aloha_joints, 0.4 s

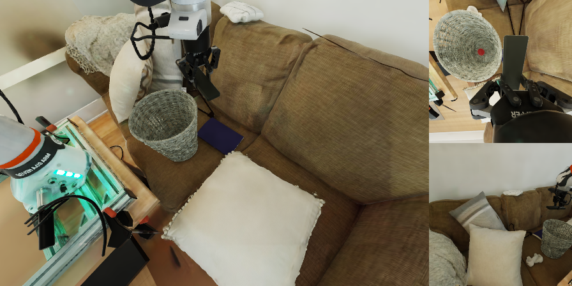R joints 1 15 -22 -127 10 137 79, 500 -184 377, -5 5 -100, 95 -30 -6, 50. Camera 222 -531 719, 31 39 -87, 65 -75 -10
[0.025, 0.262, -0.388, -2.215, 0.169, 2.386, 1.381, 0.57]

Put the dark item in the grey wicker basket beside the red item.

[0.040, 0.224, -0.399, -2.253, 0.153, 2.381, 1.390, 0.11]
